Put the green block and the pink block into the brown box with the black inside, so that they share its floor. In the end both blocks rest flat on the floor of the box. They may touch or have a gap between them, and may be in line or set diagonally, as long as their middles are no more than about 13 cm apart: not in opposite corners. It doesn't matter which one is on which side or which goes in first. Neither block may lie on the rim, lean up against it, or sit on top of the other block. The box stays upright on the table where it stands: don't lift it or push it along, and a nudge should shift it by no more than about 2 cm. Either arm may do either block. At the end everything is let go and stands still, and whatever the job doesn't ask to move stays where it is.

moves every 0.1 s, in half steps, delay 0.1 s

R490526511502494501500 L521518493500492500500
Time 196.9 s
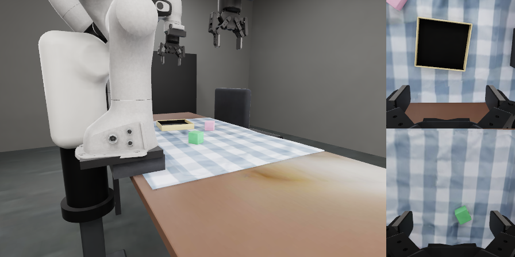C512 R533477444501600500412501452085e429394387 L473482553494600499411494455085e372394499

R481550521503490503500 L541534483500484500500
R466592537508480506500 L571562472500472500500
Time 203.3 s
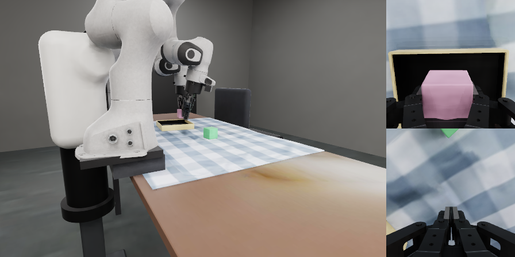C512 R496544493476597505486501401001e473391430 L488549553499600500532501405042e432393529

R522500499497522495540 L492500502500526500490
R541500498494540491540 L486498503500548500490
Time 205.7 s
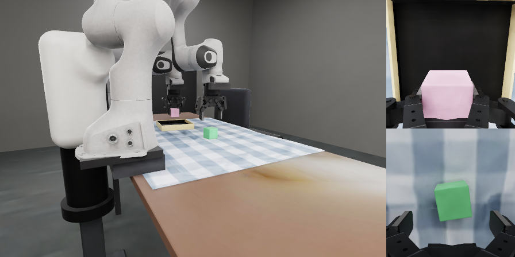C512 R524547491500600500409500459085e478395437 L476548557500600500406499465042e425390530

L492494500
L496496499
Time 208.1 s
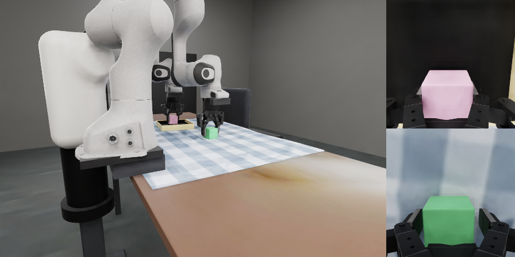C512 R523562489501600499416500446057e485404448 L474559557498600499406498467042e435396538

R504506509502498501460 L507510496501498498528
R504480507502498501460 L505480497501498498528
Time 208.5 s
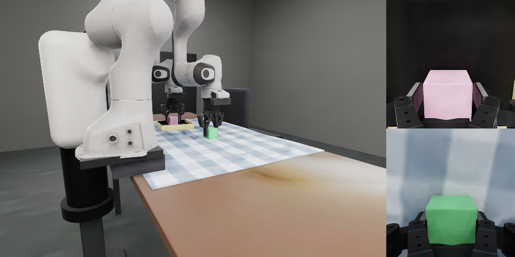C512 R524562490501600500416501446041e485403448 L475559557500600500406500466062e436397539

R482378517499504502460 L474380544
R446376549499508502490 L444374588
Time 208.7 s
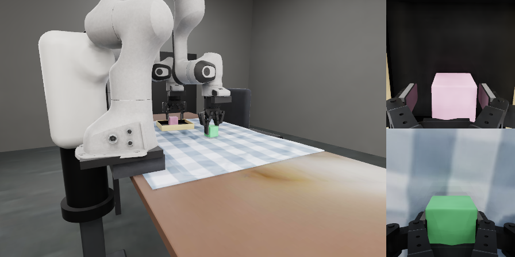C512 R525558491501600501416501446041e483402446 L477555557500600498406500465070e432395537

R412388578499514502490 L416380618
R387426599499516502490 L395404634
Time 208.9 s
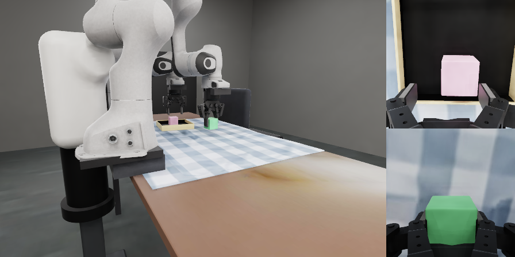C512 R523550496501600501415501447041e479398441 L476547564501600499407500464070e424391532

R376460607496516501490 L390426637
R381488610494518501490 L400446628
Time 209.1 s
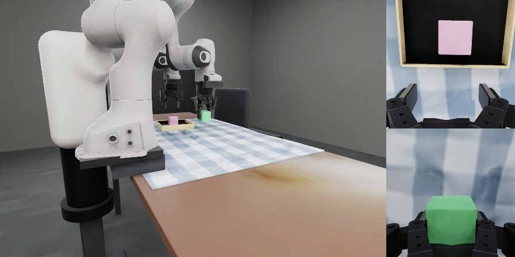C512 R514544504500600503414502449041e475395439 L469541575500600501407500464070e418388528

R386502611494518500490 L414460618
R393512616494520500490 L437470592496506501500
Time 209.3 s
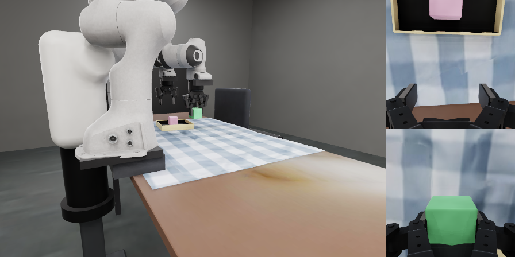C512 R505542513499600503412501452041e471396441 L462537586500600502407501464070e414388527

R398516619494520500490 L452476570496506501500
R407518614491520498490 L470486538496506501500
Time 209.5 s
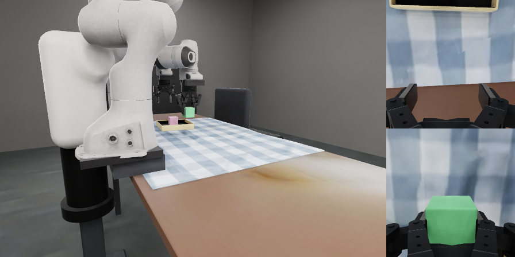C512 R496543522499600504410501456041e469398445 L457535593501600502407501463070e413388528

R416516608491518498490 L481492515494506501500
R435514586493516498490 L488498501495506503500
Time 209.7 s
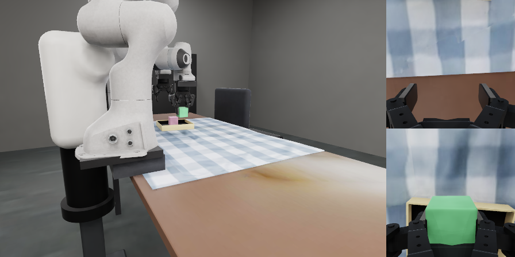C512 R488544531499600503409500459041e467400450 L456534597501600502407502463070e413388529

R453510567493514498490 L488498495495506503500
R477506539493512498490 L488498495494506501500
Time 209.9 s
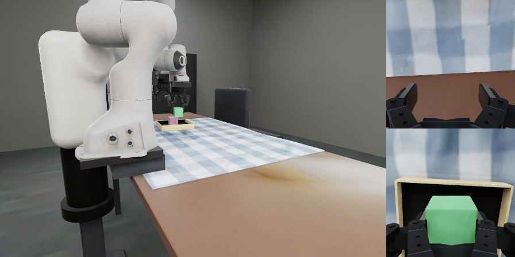C512 R482545538498600503408500462041e465403454 L456534597501600502407501463070e413388529

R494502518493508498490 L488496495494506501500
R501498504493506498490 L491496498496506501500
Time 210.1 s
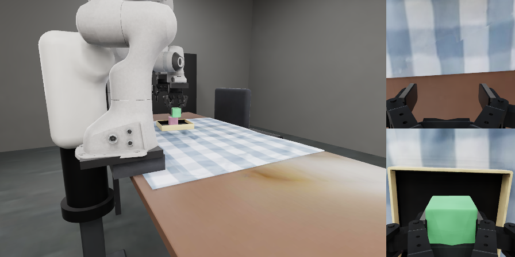C512 R480546541498600503407500463041e464405456 L455534597500600501407500464070e413388529

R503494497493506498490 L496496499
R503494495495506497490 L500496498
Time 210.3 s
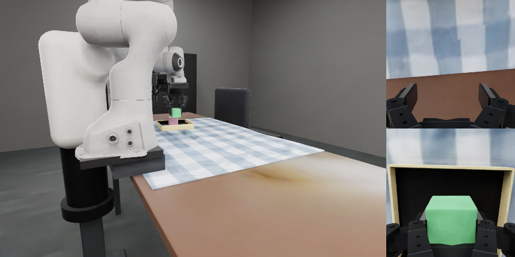C512 R480546542498600503407500463041e464405457 L454534597499600500406500466070e413388530

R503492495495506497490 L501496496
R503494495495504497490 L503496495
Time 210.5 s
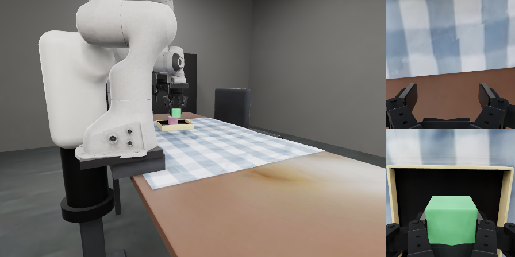C512 R480546542498600502406499465041e464405457 L454534597499600500406499467070e413388530

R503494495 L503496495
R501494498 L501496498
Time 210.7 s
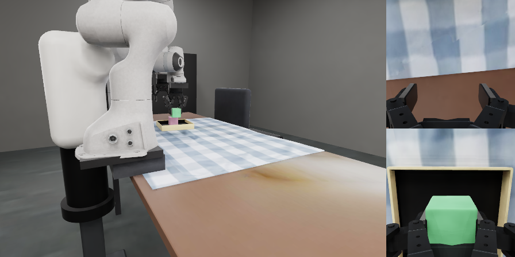C512 R480546542499600501406499466041e464405457 L454534597500600500406499467070e413388529

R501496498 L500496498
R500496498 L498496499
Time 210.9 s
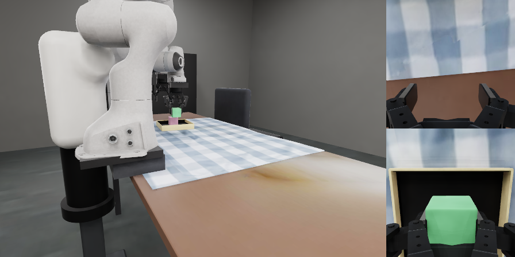C512 R480546542499600500406499466041e464405457 L455534597500600500406500466070e413388529

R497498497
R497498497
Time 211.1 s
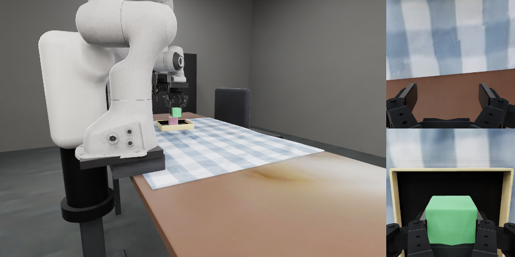C512 R480546542500600500406500466041e463405457 L455533597500600500406500466070e412388529

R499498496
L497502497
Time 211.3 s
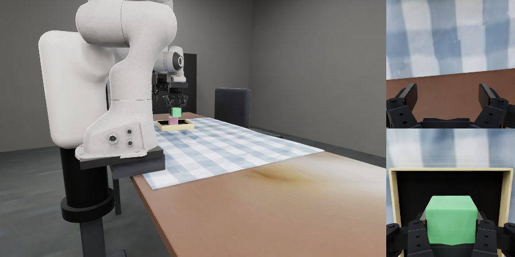C512 R480546542500600500406500466041e463405457 L455533597500600500406500466070e412388529

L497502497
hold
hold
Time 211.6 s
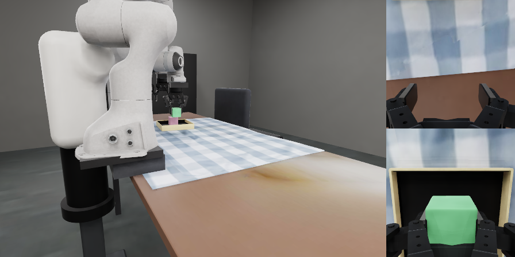C512 R480546542500600500406500466041e463405457 L454533597500600500406500466070e412388529

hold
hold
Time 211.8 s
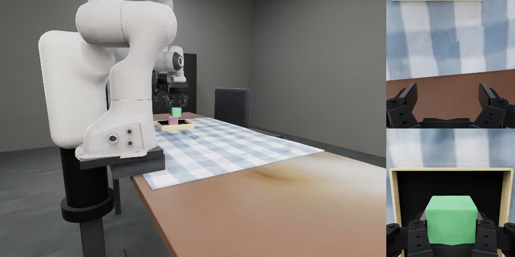C512 R480546542500600500406500466041e463405457 L454533597500600499406500466070e412388529

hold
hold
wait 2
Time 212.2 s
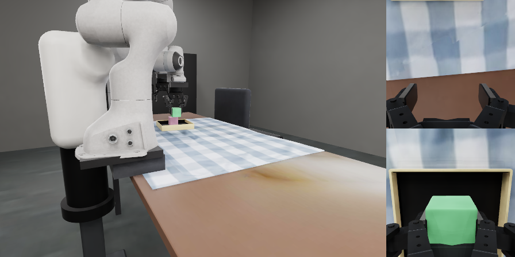C512 R480545541500600500406500466041e463405456 L454533597500600500406500466070e412388529

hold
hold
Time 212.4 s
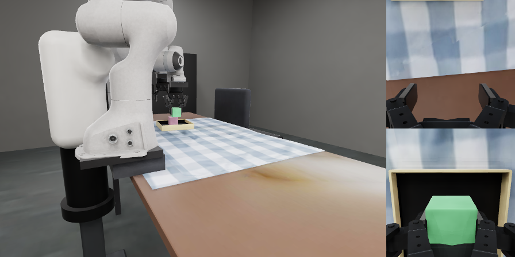C512 R480545541500600500406500466041e463405456 L454533597500600500406500466070e412388529

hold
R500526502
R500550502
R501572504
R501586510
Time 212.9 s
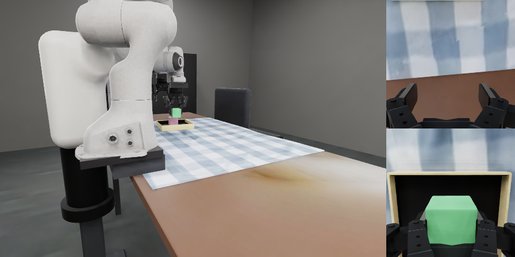C512 R480548540500600499406500466041e463406458 L454533597500600500406500466070e412388529

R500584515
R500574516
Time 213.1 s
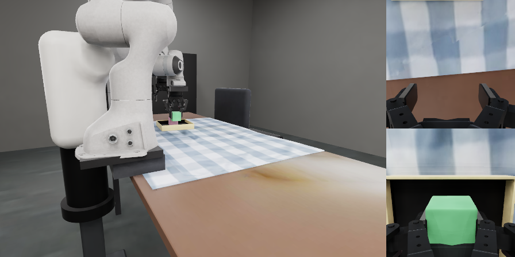C512 R480552539500600499406500466041e463408459 L454533597500600500406500466070e412388529

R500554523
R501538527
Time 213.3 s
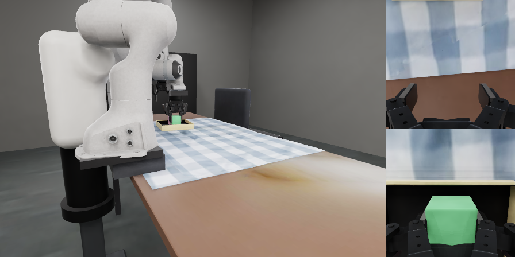C512 R480558538501600498406500466041e463410462 L454533597500600500406500466070e412388529

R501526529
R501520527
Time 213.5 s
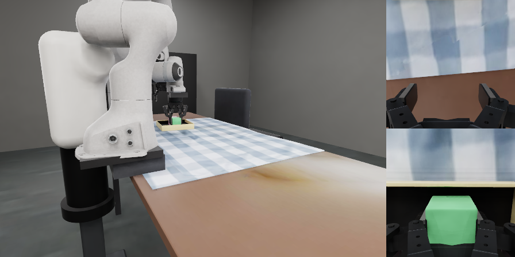C512 R480558538501600498406500466041e463411463 L454533597500600500406500466070e412388529

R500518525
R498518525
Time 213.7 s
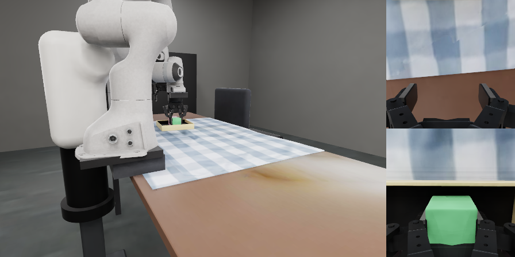C512 R480559539501600498406500466041e463411463 L454533597500600500406500466070e412388529

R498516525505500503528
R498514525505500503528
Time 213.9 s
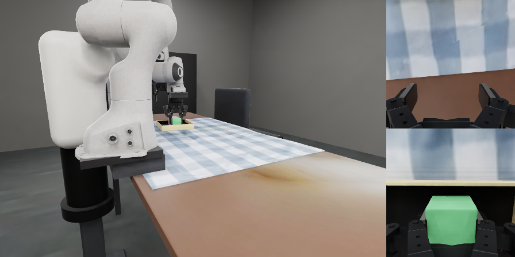C512 R480559539501600498406500466041e464412463 L454533597500600500406500466070e412388529

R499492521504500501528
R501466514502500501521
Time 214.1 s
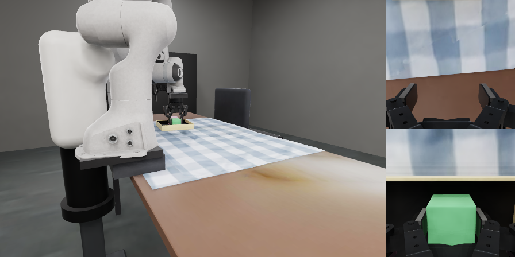C512 R480559540501600499406500466053e464412464 L454533597500600500406500466070e412388529

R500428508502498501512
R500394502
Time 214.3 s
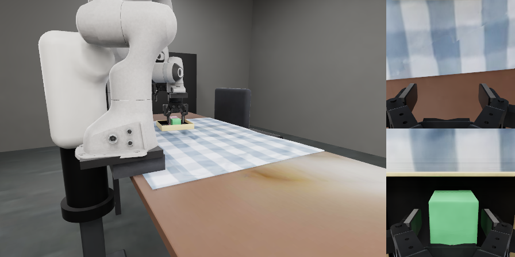C512 R480558542501600501406501466068e464412463 L454533597500600500406500466070e412388529

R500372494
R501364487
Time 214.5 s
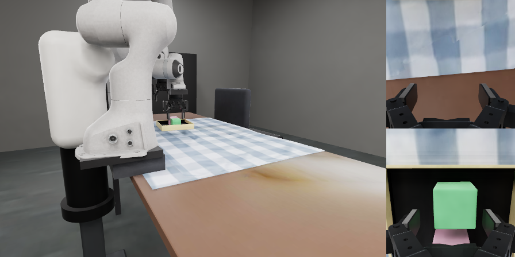C512 R480552544500600502406501466070e464409461 L454533597500600500406500466070e412388529

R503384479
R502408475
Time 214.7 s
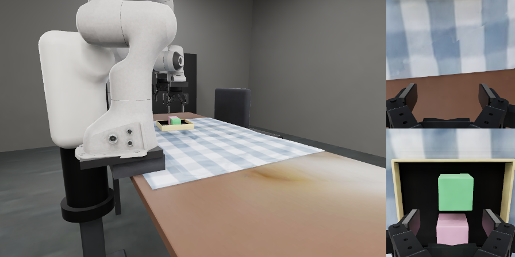C512 R480542545499600503406500466070e464405456 L454533597500600500406500466070e412388529

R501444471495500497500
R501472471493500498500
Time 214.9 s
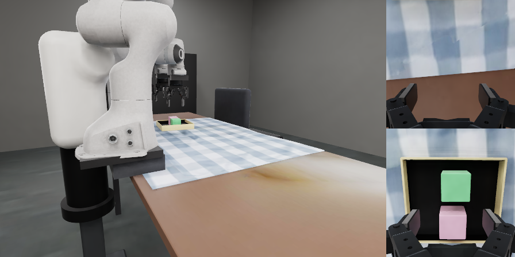C512 R480534545499600503406500465070e464401452 L454533597500600500406500466070e412388529

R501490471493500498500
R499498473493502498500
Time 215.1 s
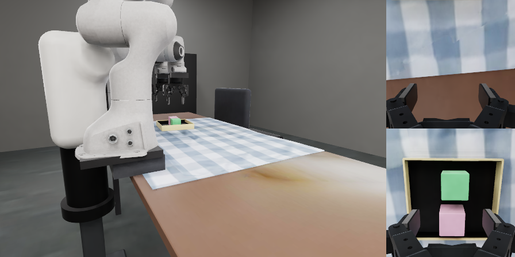C512 R480533545499600503406500465070e464401451 L454533597500600500406500466070e412388529

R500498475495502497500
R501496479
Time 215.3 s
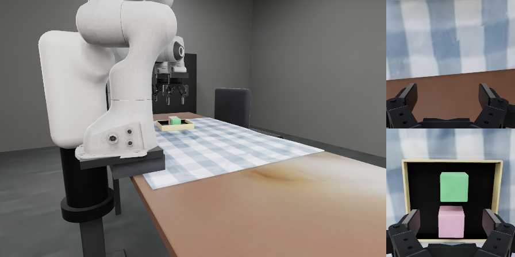C512 R480534544499600502406499465070e464401450 L454533597500600500406500466070e412388529

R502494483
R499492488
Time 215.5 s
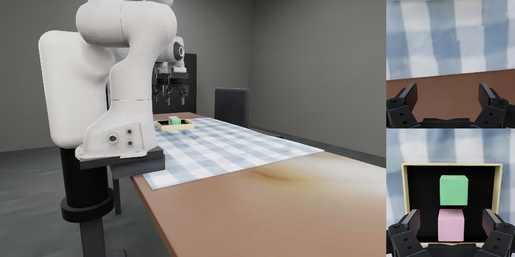C512 R480534543499600501406500466070e464400450 L454533597500600500406500466070e412388529

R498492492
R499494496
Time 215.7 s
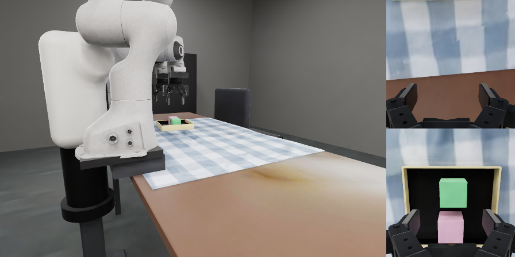C512 R480533542500600500406500466070e463400450 L454533597500600500406500466070e412388529

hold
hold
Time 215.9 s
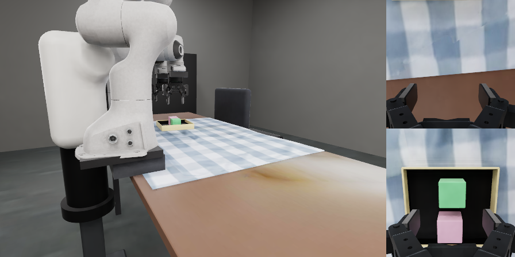C512 R480533541500600500406500466070e463400449 L454533597500600500406500466070e412388529

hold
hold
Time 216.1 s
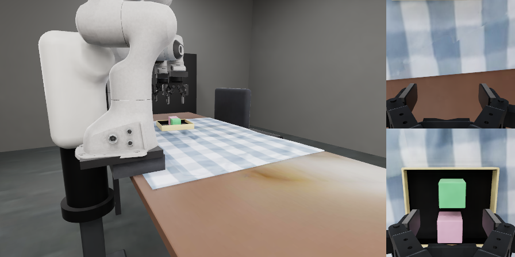C512 R480532541500600500406500466070e463399449 L454533597500600500406500466070e412388529

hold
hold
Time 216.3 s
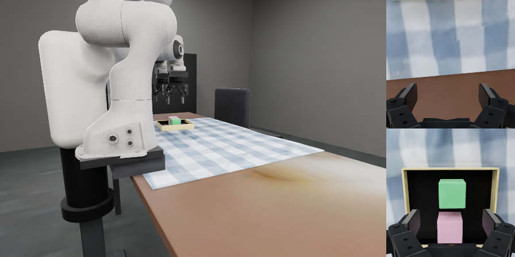C512 R480533541500600500406500466070e463399449 L454533597500600500406500466070e412388529

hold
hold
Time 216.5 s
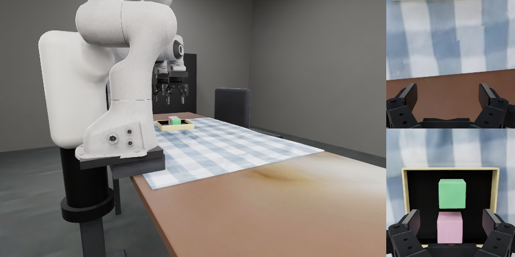C512 R480533541500600500406500466070e463399449 L454533597500600500406500466070e412388529

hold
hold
